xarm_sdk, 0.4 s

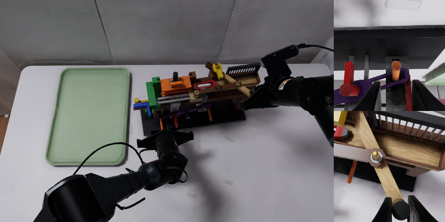R 390 -223 257, 46 19 -87, 40 -92 1, 13. L 358 21 75, 70 10 -71, -14 99 0, 27. Camera 67 12 864, 41 -1 -91, -1 -100 0
right.set_servo_cartesian([390.1, -223.3, 257.3, 179.2, -30.0, 24.1])
right.set_gripper_position(112)
left.set_servo_cartesian([357.8, 20.7, 75.4, 179.9, 44.8, -172.1])
left.set_gripper_position(227)

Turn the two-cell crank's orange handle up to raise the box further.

right.set_servo_cartesian([373.5, -204.3, 258.5, 179.7, -30.4, 23.8])
right.set_gripper_position(0)
left.set_servo_cartesian([357.8, 20.8, 75.4, 179.8, 44.8, -172.2])
left.set_gripper_position(230)
